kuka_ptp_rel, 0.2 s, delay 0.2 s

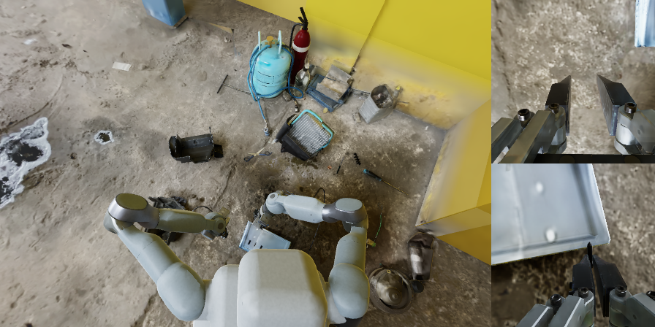R joints -5 69 -80 75 -13 4 -40, 350 22 67, -9 32 -94, 51 83 23, 5. L joints -21 -42 106 -117 -123 23 -44, 258 197 173, 0 1 -100, -44 -90 -1, 23. Camera 53 53 1548, 40 2 -92, 2 -100 -1

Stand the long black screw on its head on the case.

R: PTP_REL {A1 -2.12, A2 -1.92, A3 2.75, A4 -1.40, A5 5.65, A6 1.67, A7 0.07}
R: GRIP(0.0)
